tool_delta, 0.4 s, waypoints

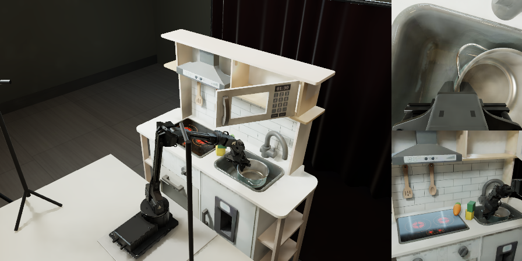R 166 822 1040, 29 93 23, 83 -12 -54, 8. Camera 870, -1 53 85, 100 1 0

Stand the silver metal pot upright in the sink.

R492500517500498501492
